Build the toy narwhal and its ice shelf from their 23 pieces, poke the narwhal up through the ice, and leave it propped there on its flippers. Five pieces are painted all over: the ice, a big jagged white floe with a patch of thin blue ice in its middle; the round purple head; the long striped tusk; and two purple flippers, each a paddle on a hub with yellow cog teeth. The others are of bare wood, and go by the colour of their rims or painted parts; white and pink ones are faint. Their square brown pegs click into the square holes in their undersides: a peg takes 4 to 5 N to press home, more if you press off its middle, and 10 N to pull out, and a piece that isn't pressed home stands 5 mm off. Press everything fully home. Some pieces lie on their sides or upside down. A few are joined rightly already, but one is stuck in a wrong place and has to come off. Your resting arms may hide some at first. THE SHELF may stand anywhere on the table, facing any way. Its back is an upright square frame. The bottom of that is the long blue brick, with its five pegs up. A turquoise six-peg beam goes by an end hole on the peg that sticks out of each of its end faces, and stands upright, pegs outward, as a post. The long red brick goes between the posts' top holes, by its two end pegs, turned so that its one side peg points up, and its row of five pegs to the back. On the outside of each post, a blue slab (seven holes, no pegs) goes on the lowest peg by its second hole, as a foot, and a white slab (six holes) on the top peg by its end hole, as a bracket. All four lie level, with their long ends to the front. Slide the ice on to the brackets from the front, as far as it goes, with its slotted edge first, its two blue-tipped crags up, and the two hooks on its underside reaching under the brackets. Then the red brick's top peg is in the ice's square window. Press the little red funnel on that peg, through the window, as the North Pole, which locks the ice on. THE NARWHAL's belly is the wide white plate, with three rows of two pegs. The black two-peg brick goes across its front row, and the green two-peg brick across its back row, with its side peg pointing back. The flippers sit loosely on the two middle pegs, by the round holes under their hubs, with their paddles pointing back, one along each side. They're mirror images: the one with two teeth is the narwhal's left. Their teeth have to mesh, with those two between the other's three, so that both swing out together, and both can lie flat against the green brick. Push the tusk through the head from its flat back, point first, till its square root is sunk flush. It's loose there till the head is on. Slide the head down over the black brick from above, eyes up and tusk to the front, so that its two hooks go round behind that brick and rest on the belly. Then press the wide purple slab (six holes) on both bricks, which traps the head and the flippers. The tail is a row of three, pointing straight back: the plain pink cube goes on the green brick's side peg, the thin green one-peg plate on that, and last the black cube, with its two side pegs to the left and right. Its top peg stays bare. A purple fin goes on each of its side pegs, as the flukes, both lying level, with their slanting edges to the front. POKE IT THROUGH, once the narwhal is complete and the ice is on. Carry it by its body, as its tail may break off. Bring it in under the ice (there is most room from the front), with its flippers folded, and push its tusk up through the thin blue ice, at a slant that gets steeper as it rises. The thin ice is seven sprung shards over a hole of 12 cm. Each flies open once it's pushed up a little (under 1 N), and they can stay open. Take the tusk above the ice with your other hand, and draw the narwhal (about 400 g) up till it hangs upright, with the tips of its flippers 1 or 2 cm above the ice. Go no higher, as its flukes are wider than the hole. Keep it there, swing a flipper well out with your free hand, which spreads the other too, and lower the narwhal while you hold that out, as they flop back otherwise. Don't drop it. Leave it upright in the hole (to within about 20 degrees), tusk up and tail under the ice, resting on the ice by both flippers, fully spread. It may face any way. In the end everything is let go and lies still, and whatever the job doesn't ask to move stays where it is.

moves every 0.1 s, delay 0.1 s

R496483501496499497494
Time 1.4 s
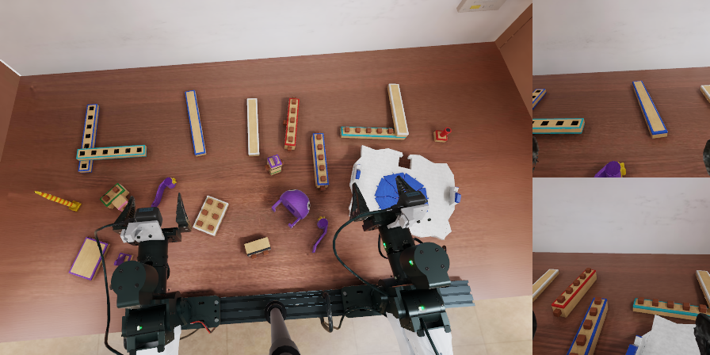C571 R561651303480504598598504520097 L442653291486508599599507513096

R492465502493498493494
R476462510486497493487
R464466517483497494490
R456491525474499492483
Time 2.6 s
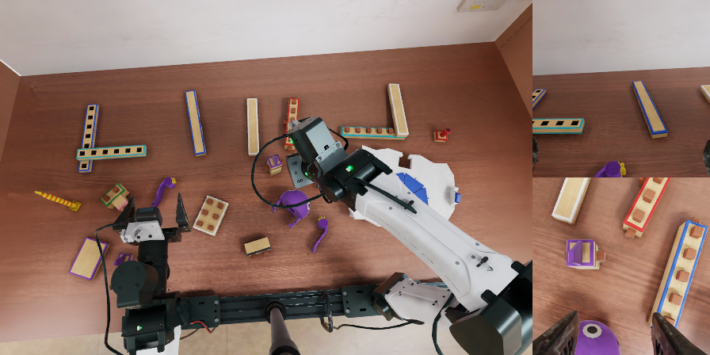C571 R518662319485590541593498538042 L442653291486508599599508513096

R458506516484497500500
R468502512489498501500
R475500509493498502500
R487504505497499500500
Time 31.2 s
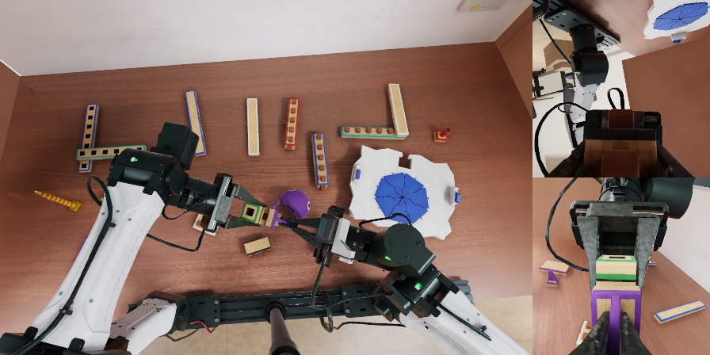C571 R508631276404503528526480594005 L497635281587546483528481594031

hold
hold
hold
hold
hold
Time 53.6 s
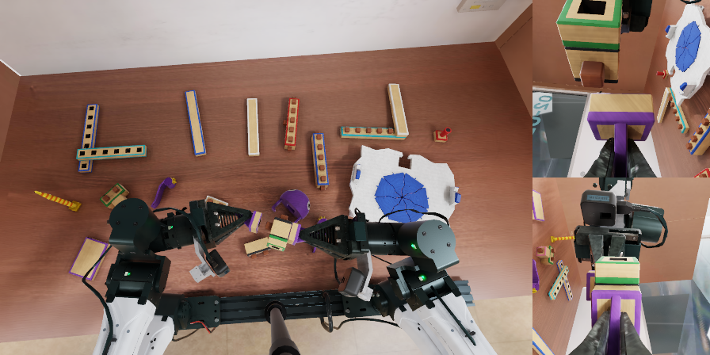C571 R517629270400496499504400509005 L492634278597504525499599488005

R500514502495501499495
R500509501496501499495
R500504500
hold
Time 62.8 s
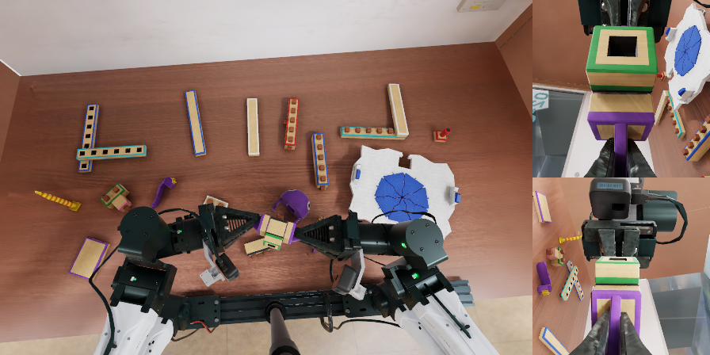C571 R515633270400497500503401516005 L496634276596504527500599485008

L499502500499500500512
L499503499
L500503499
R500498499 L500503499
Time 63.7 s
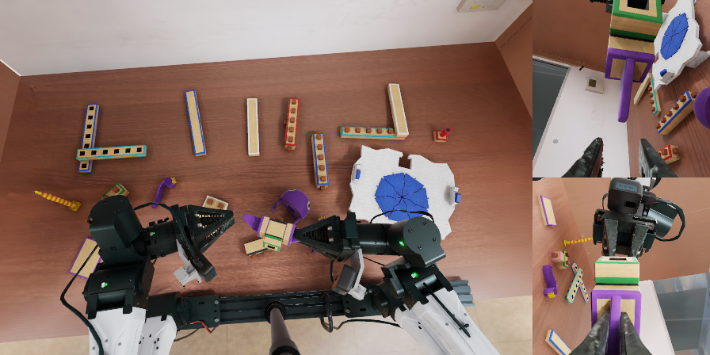C571 R515635270400498499502402518005 L483635276593510535500596474020

R500495501502501501495 L484512515485482500509
R500495501502501501495 L477521522472473497512
R501495501502501501495 L471526527465467496508
R501495501502501501495 L465516529467463494511
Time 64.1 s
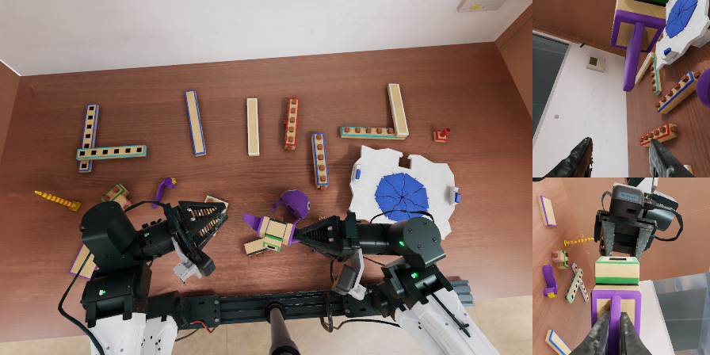C571 R515635270400498499502402518005 L479637281584516551508591459036

R501495501502501501495 L460506532471461493508
R501495501502501501495 L456503531474459491511
R500495501502501501495 L453503529475457490507
R500495501502501501495 L449512526473456487511
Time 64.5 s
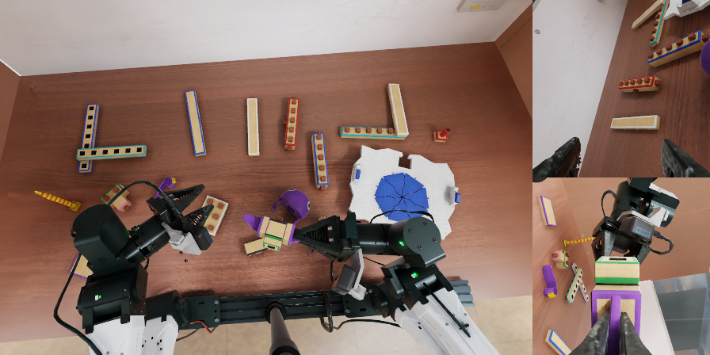C571 R515635270400498499502402518005 L468641289562529573534574442049

R500496501 L445516525473455486508
R500496501 L442516522475454485511
R500496501 L441514519478453485507
R500496501 L440509515482452485511
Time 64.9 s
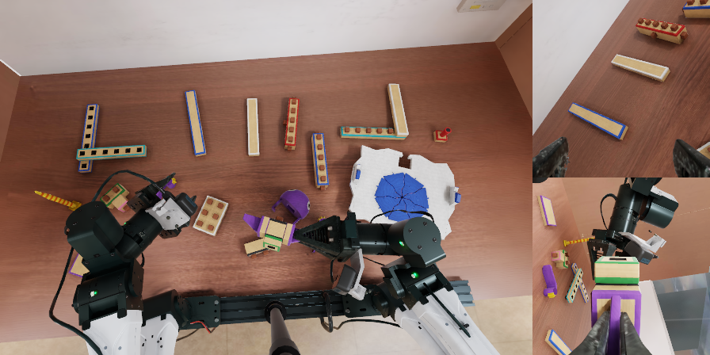C571 R515635270400498499502402518005 L454646296533543584568551447063

R501496501 L439507513484452485508
R500496501 L436506512487451485511
R500497501 L435504511490451486508
R500497502 L434506508492450487511
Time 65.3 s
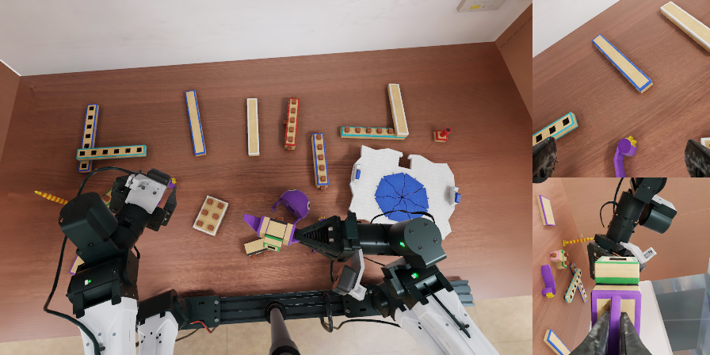C571 R515634270400498499502402518005 L439650300503555584592531477077

R500497501 L434508505492450487507
R500497501 L435514502492450486510
R500497502 L435516501493450486507
R500497502 L437522499493451486500
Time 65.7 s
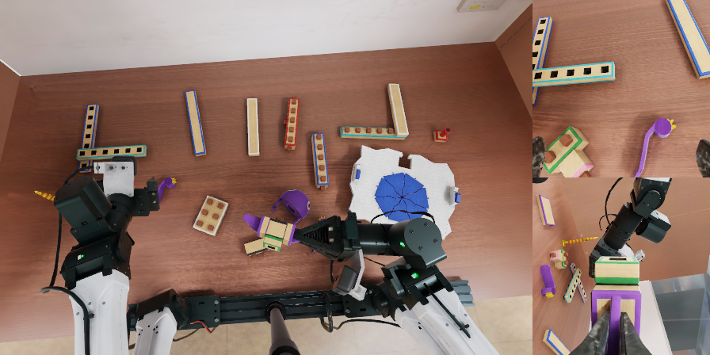C571 R515634270400498499502402517005 L422658303476567570597514519090

R500498502 L438527498494451486500
R500498502 L444529496495454488500
R500498502 L450531494495457489500
R500498502 L459527492497464492500
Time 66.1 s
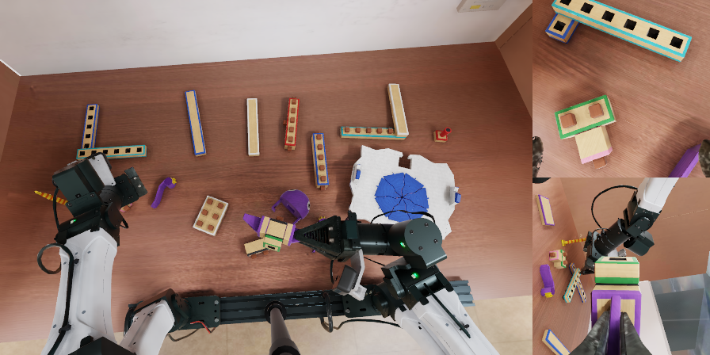C571 R515634270400498499502401517005 L407671303462580547581504559090

R500498502 L465522493498469494500
R500498502 L473513494499477496500
R500498502 L478507496500482498500
R500498502 L491507495499492499500
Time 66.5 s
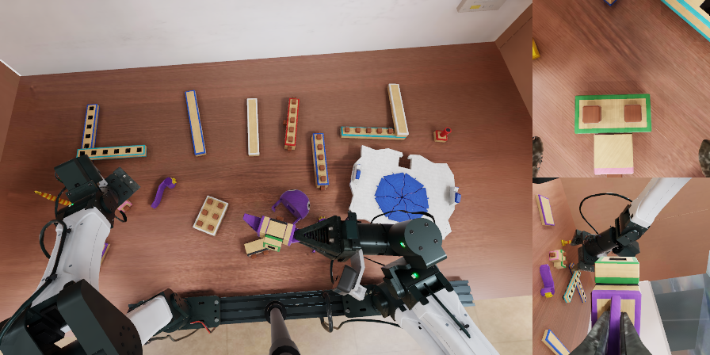C571 R515634270400498499502401517005 L400679301459585534564501576090

R500498501 L503512493497499498500
R500498501 L506510494497502499500
L507511493496503499500
L505509494497502499500
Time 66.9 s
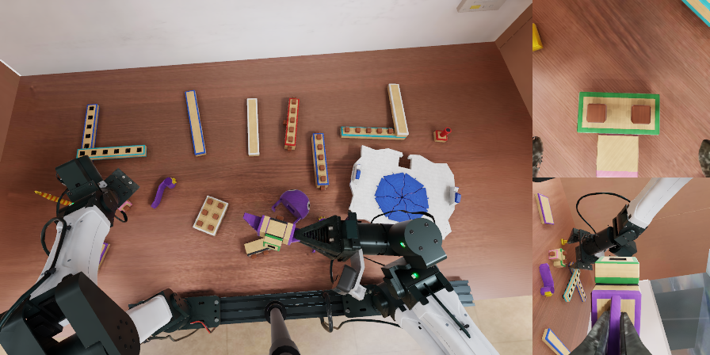C571 R515634270400497500502401517005 L400681300460586532563500578090

L503507496497502499500
L503506496497502500500
L502506496497502500500
L502505496
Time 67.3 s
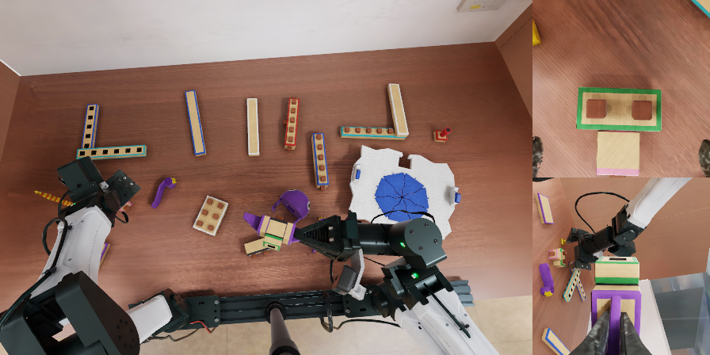C571 R515634270400497500502401517005 L401682300460586532563501577090

L502505496
L502505496
L502505496
L502505496
L502505496
L501504497
L501502498
L501501498
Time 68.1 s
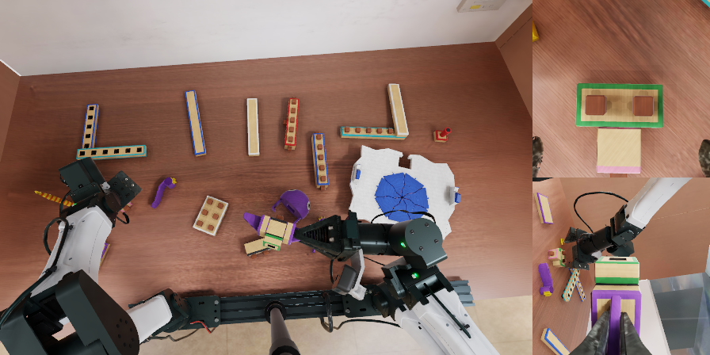C571 R515634270400497500503401517005 L401683300461586531564502577090

hold
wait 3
L490511502500498500500
L481522505501497500500
L483522503
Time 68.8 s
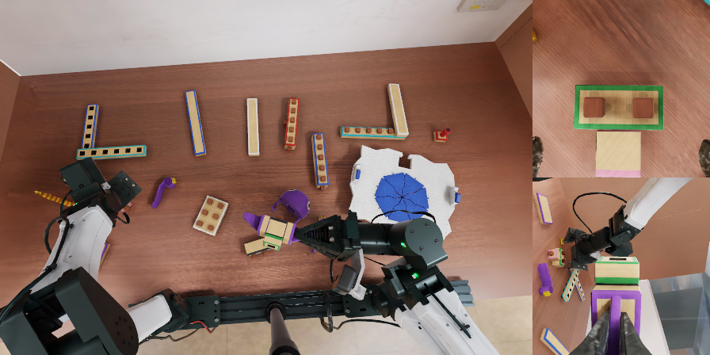C571 R515633270400497500503401516005 L399685301460586532564502577090

L482515506500498500500
L481506515503499502500
L479502520505499503500
L480496521506499503500
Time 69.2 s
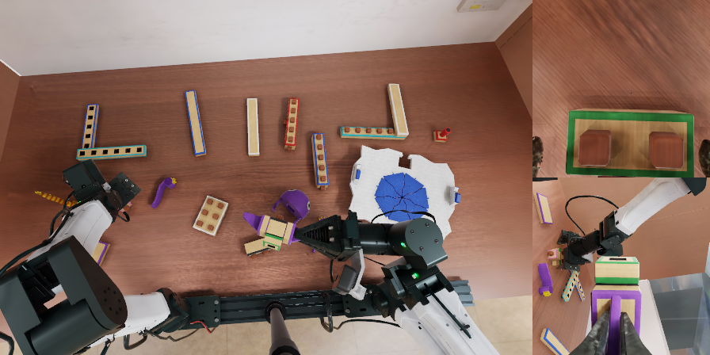C571 R515633270400497500503401516005 L396692303460586530563503577090

L487495514504499502500
L493497507502500501500
L496498504
L498499502501500500500
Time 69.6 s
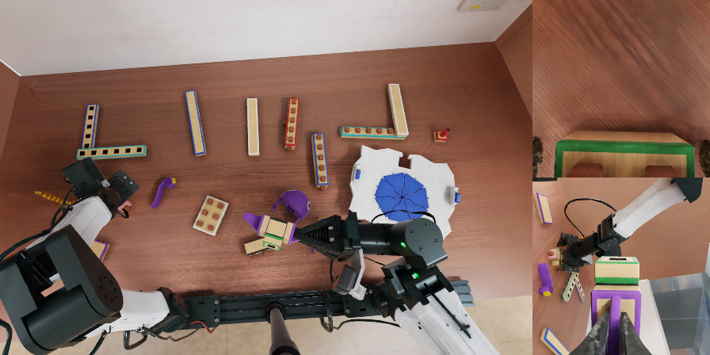C571 R515633270400497500503401517005 L394693304459586531564502577091

L500502500
L502504499499500499500
L501504498
L501503499
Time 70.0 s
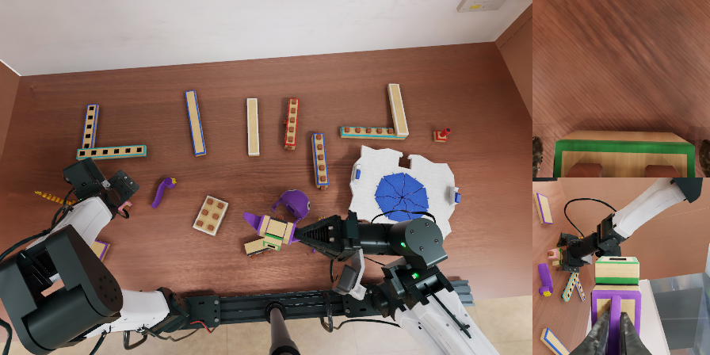C571 R515633270400497500503401517005 L395693304459586531564502577091

L503504499499501499500
L503504499
L502503499
L501502499
L501502500
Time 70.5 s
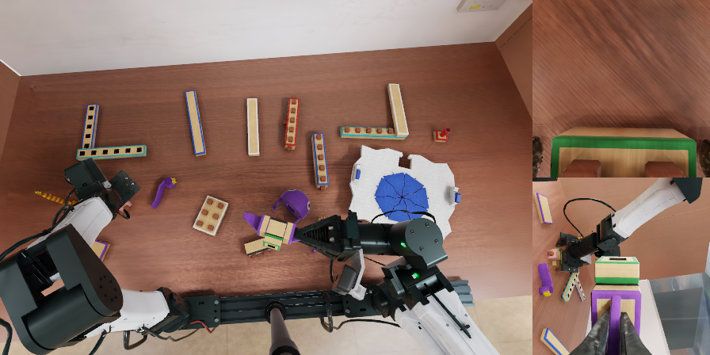C571 R515633270400497500503401517005 L395694304460586531564502577091

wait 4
L500501500500500500460
L500501500500500500460
L500500500500500500460
L500500500500500500460
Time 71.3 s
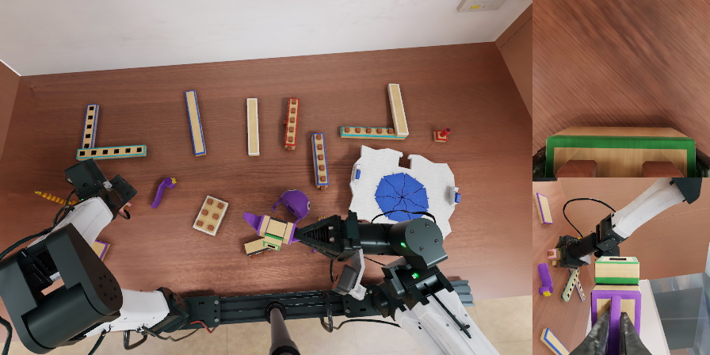C571 R515633270400497500503401517005 L395694304460587531564502577063

L500500500500499500460
L500500500500500500460
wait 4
R501490499497502500495 L496478507503499502490
R502480497495504501495 L492456513506500504490
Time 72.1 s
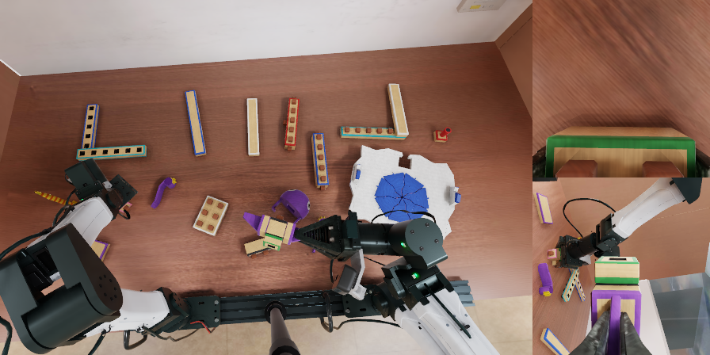C571 R515633270400498501502402519005 L395694304461587530564502577063

R503483499486506500495 L506455508508499501490
R502494502477508497495 L518459505510498499490
R501505505467509495495 L534465505512498497490
R501506507464511495495 L543471505512499495490
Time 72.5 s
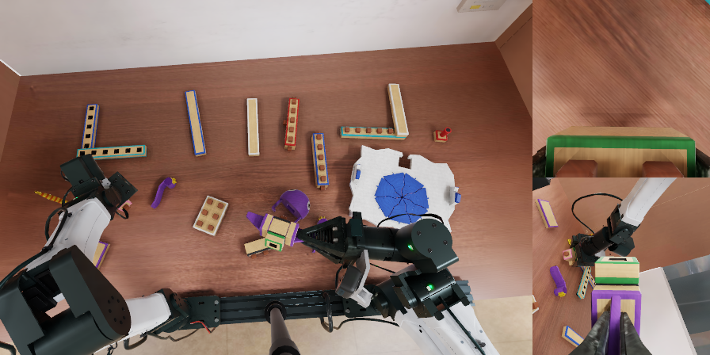C571 R516632270400504507499409541005 L402685303463587533566499575063

R500509510460512494495 L548474505512499493490
R499514513457513492495 L548474505512499493490
R498514513456513492495 L546475504511497494490
R498513512456513492495 L543476503510496495490
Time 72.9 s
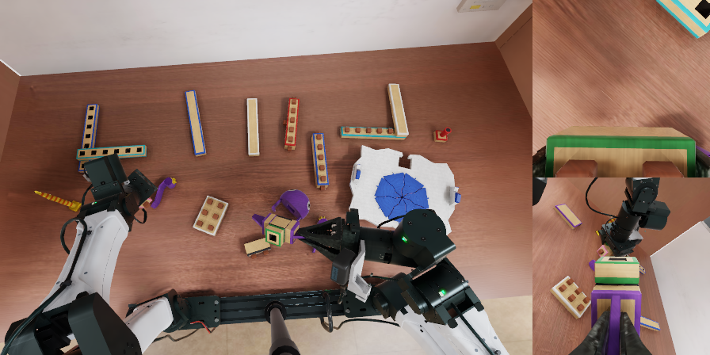C571 R516636272403521514498437578005 L420679304471586542569489571063

R499511510457513493495 L543478503510496494490
R499509509458513494495 L543479503511495493490
R500510511457514494495 L544469509513495492490
R501510513457515495495 L544460515515495491490
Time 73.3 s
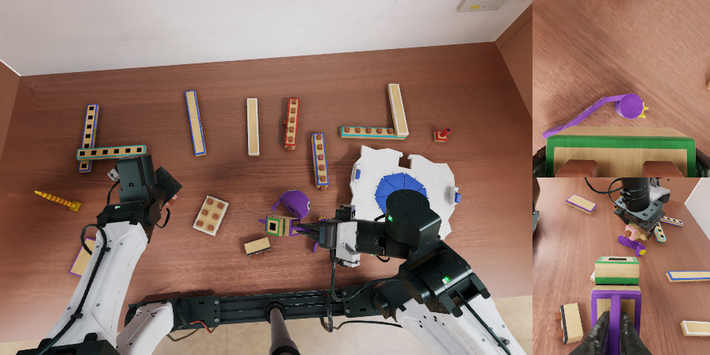C571 R517640275409539515507479598005 L438674306480585549571478567063

R499508510457513496495 L545460515515495490490
R497505506456511497495 L546459515515495489490
R496504505456510497495 L547470510510496488490
R496504506456511498495 L547478509507495488490
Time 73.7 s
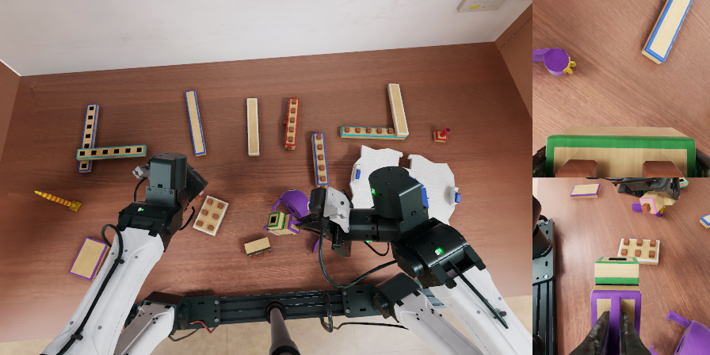C571 R517644277415553505521524595005 L456668307491583556571466562063

R495504507457511498495 L548478509506496488490
R495503507457511498495 L549477508506496488490
R494501507457511498495 L549474506506496487490
R493501508457512499495 L549472506506496486490
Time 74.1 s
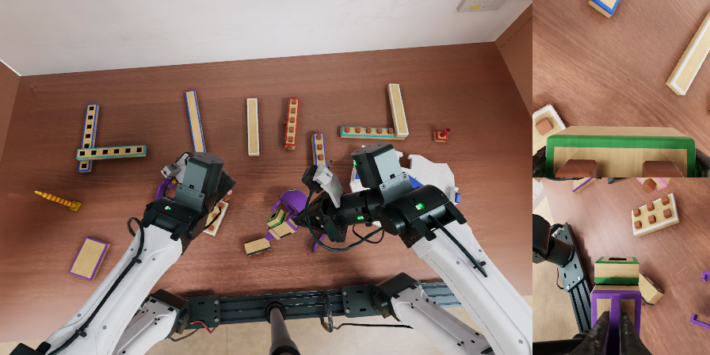C571 R516647280421560489538562569005 L474665307503582557569457558063

R492500508460511499495 L545474503505495487490
R492498508463511500495 L541475500505495487490
R492496508469509501495 L526482491504495490490
R493495507474508502495 L513487484503494493490
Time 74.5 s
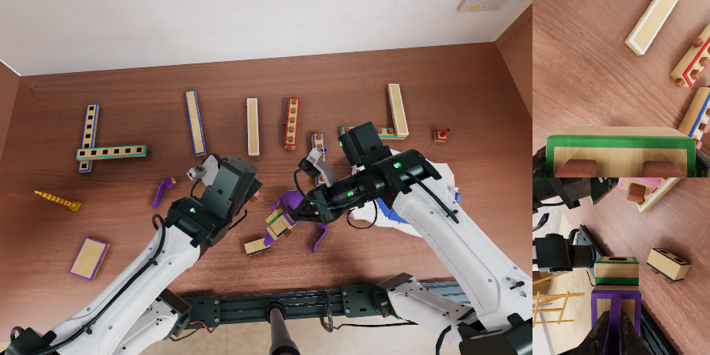C571 R515649283424560475550579535005 L489662304514581557566450556063

R488495507484503504495 L505488487503494496490
R484496508493500506495 L500488491504494497490
R489504502495499504495 L501494498503496498490
R496512495494499501495 L502499501502498499490
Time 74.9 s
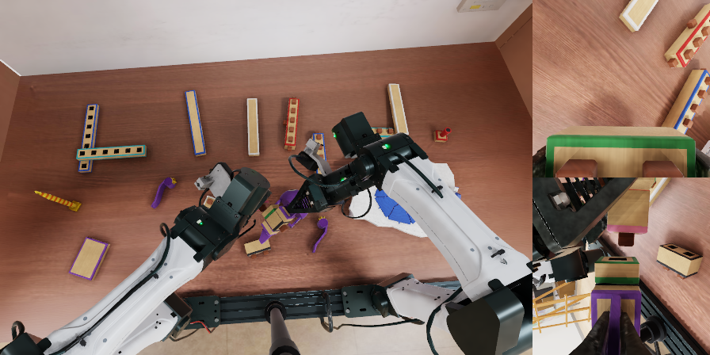C571 R513649285423557472552582524005 L492661300516581557564448557063

R498512492495499500495 L501499503502499500490
R499512491495498500495 L501499504
R499511492495498500495 L500498504
R499510492496498501495 L500497503
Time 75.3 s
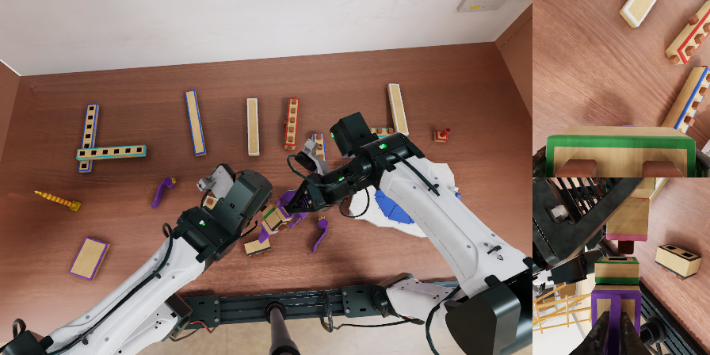C571 R513650285424558471553581523005 L493662300516581556564448556063

R499509492496498501495 L499497503
R499509492496498501495 L499496504
R499508492496498501495 L498496504
R498508492496498501495 L498496504
R498508492496498501495 L498496504
R498508492496498502495 L498496504
R499508492496498502495 L498496504
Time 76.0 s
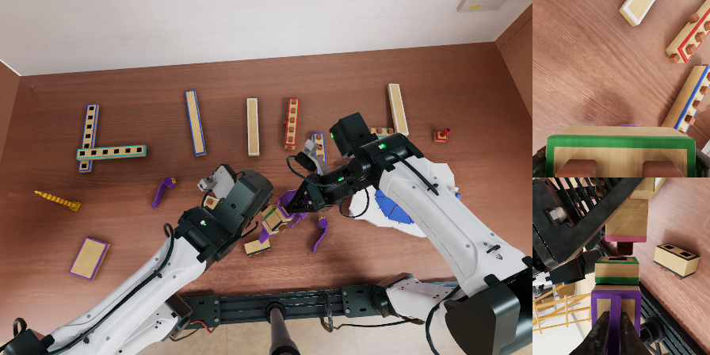C571 R513651285424559471554581523005 L493662300516581556564448556063

R499508492496498502495 L498497503
R498507492496498502495 L498497503
R498507492496498502495 L498498502
R498507492496498502495 L499498501
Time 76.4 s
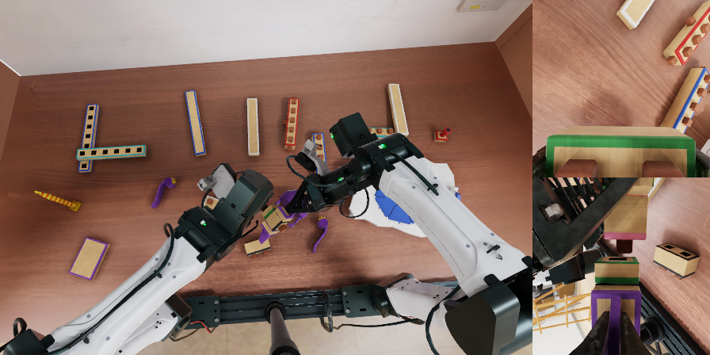C571 R513651285424559471554581523005 L493662300516580557564448556063

R498507493496498502495 L499498501
R498507492496498502495 L499498501
R498505494497498502495 L499498501
R498504494497498502495 L499498501
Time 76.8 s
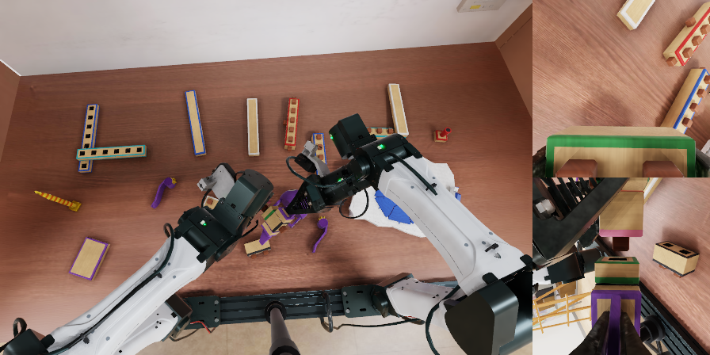C571 R513651285425559470554581522005 L493662300515580557564448556063

R498504495497499502495 L499498501
R498504495497499502495 L499498501
R498504494497499502495
R498504495497498502495
R498503495497498502495
R498503495498499502495
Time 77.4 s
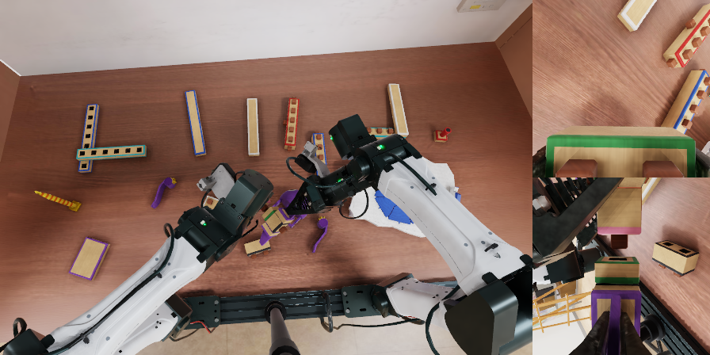C571 R513652285425559470555581521005 L493661301515580558564448556063

R498502495498499503495
R498502495498499503495
R498502495498498503495
R498502495498498503495
R497501495498499503495
R497501495498499503495
R498501495498498503495
R498501495498498503495
R497501496498498503495
R497501496499498503495
R498501497499499501495 L503500499499501499490
R499501498499500500495 L506499499499502497490
R499501498 L506499499499502497490
R499500498 L505500499499502498490
R498500498 L504501498
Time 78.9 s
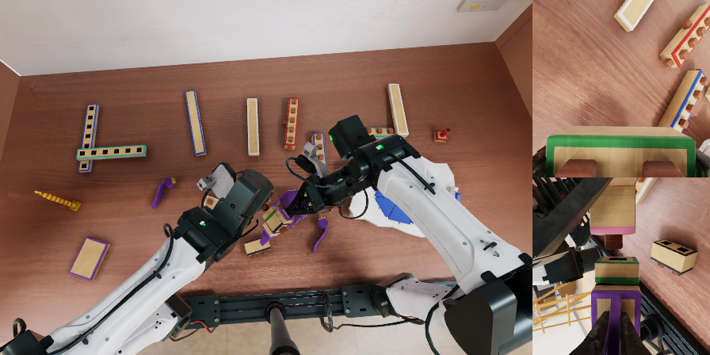C571 R513652285425559470556581520005 L493661301516580558563446556063

R498499498 L504500498
R498499498 L504501498
R498499498 L504501498
R498499498 L504501498
R498499498 L504501498
R498499498 L504500498
R498499498 L504501498
R499499498 L503500498
L503500499
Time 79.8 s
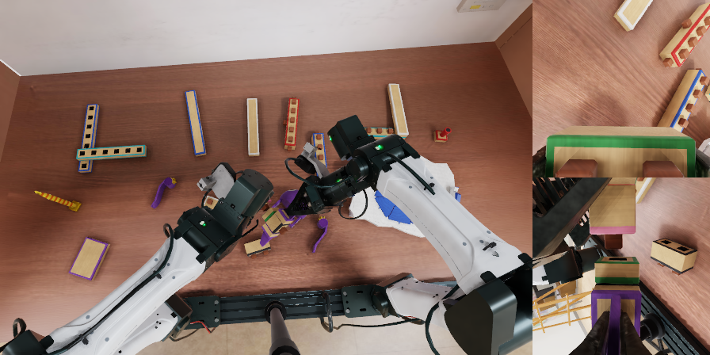C571 R513652284425559470556580520005 L493661301516580558563446556063

L503500499
L503500499
L503500499
L503500499
L503500499
L502500499
hold
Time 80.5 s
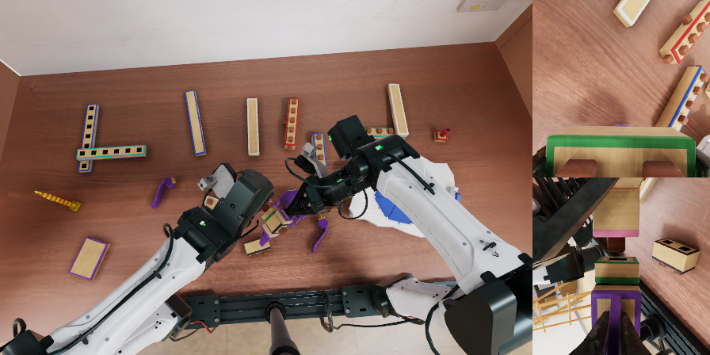C571 R513652284425559469555581520005 L494661300518580557563446556063

hold
hold
hold
hold
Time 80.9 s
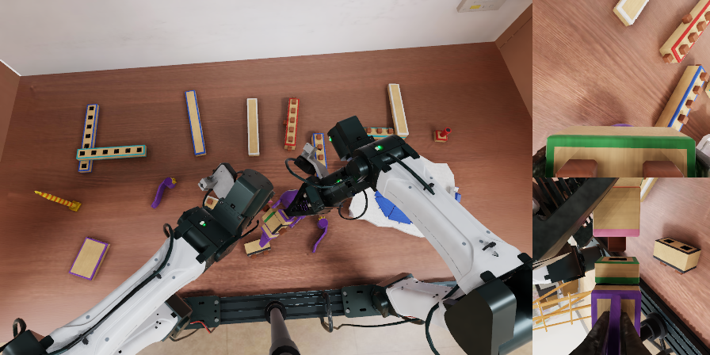C571 R513652284425558469555581520005 L494661300518580557563446556063

hold
R499499501 L502500499
L503500498499501499490
L503500498
L503500499
L502500499
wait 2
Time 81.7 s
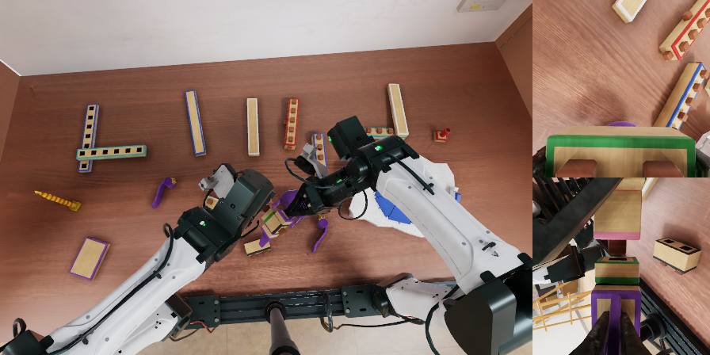C571 R513652284425558469555581520005 L495661300519580556563446556063

R500500501
R500500502 L500501500
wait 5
R500500501500501499495 L500501500
hold
hold
hold
hold
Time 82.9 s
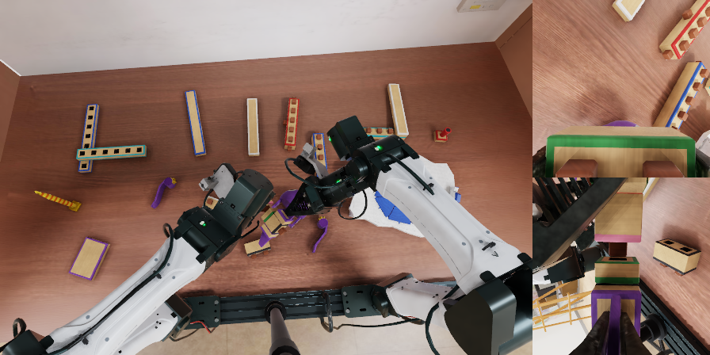C571 R513652284425558469555581520005 L495661300519580556563446556063

R500501501 L500501500500501501490
hold
L502501498499502500490
L504502497498503499490
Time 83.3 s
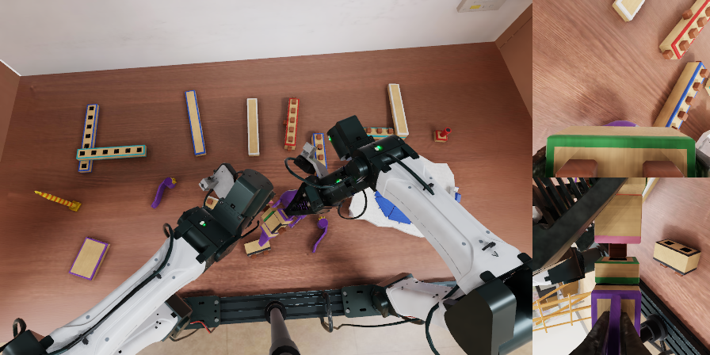C571 R513652284425558469555581520005 L495661300519580556563446555063

L504502497498503499490
L504501497498503499490
L503501498
L503501498
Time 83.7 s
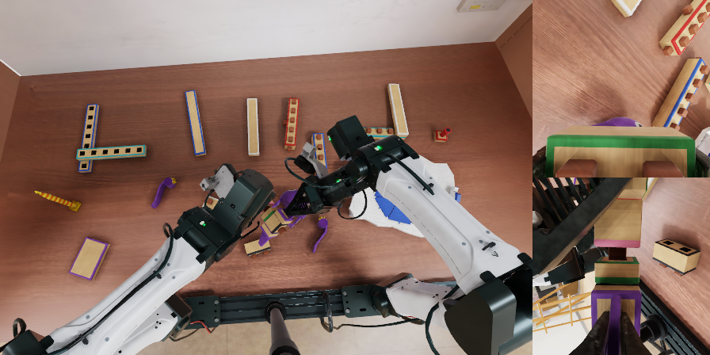C571 R513653284425559470555581519005 L495661300521581555564446555063

L503501498
L502501498
L502501498
L502501498
L503501498
L503501498
L502501498
L502501499
L503501498
L503501498
L502501498
L502501498
L502501499
R498496510503501501495 L506499492498502499490
R496492520506502502495 L509498485498502498490
R496492518505502502495 L508497486
R496489520506502503495 L509497485497502497490
R496488523508502503495 L513499482495505495490
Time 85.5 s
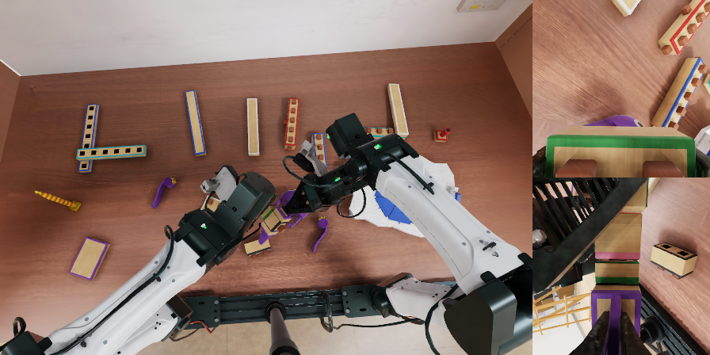C571 R512652286426560471556580521005 L496660299520580557562445556063

R497489522508502504495 L513499483495506496490
R497490520507502504495 L514500483495507496490
R498494515504502503495 L513502486495507497490
R499496511502501503495 L510503489496506498490
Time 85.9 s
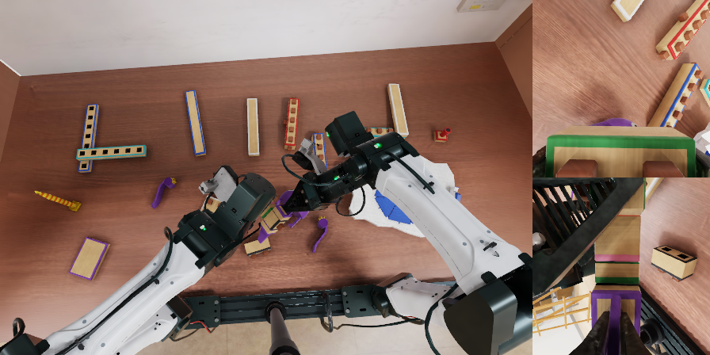C571 R512651286426560471556580522005 L495660299519579558561444556063

R499498508501501502495 L509503491497506499490
R499500505500501502495 L507504492497505500490
R499501503499500502495 L506504493497505501490
R500503500498500501495 L504505495498504501490
R500504498497500501495 L503505496498504502490
R500506496496500501495 L502505498499503503490
R500505497496500501495 L502505498499503503490
R501505497496500501495 L502505498498503503490
R501504498496500501495 L502504498499503502490
R500504498496500501495 L502504498499503502490
R500504498496500501495 L501504498499502502490
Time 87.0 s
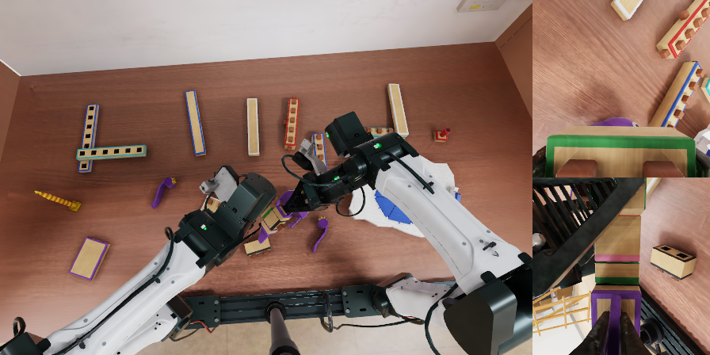C571 R512652286426561471556580522005 L495660299519579558562445556063

R500504498496500501495 L501504497499502502490
R500504498496500501495 L501504498499502502490
R500504498496500502495 L501504498499502502490
R500504498496500501495 L501504497498502502490
R500504498497500501495 L501504497
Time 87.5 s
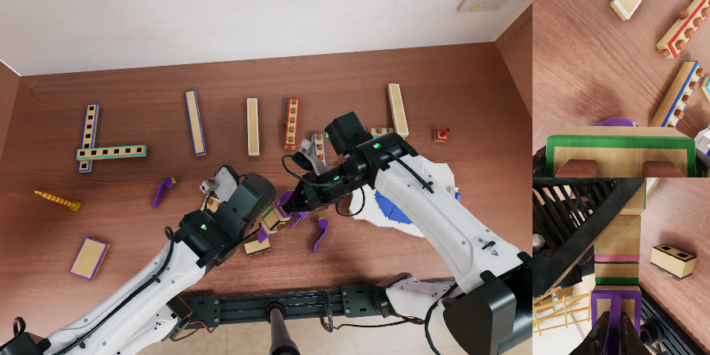C571 R512652286426560471556580522005 L495660299519579558562445555063

R501503498497500501495 L501504498
R501503498497500501495 L501504498
R501503498497500501495 L501504498
R500503498497500501495 L501504497
R500503498497500501516 L501504497
R501503498497500502516 L501503498
R501503498497500502512 L501503498
R500503498
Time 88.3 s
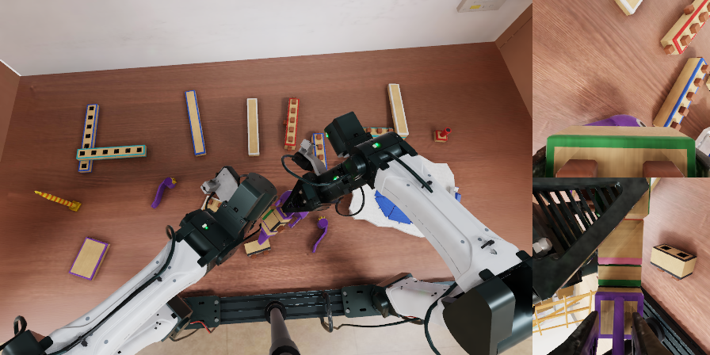C571 R512652286426560471556580521020 L496661298519581556563446556063

R500503497
R500503497
R519484509500500502500
R538465520503501503500
R528473520506500504500 L482489499503493500490
R509494510507497505500 L465479497506485499490
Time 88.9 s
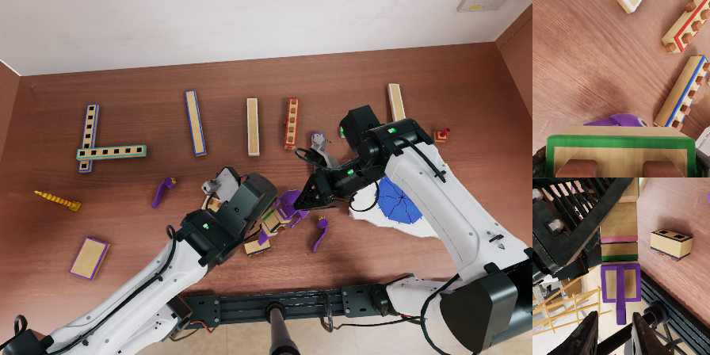C571 R520645290425560472558580517020 L495662297518582554564448556063

R500506498501496503500 L454457502511481496490
R500506496498497502500 L448442509515477493490
R494503501506492501500 L440442511515477496490
R487500506514487501500 L436440512515478498490
